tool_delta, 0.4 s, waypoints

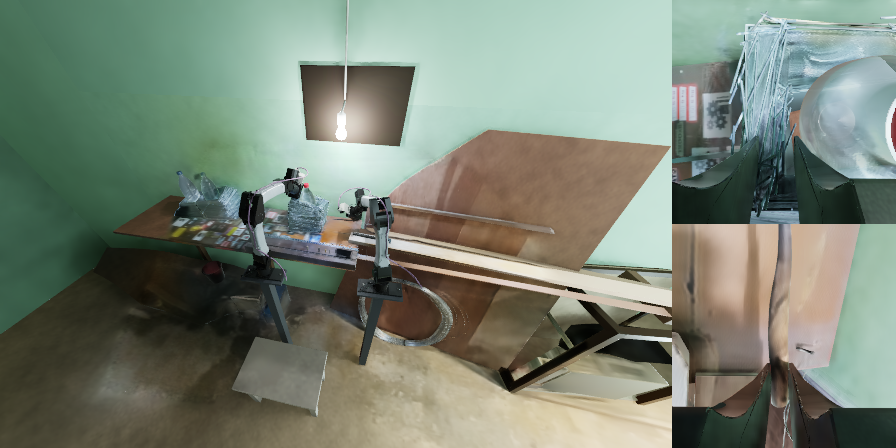R 120 845 1081, -41 82 40, 6 -41 91, 13. L -250 698 1128, 8 61 79, 95 19 -24, 26. Camera 934, 0 63 77, 100 0 0

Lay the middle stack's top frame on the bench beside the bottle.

R500499500500500500487 L500500499500499500497
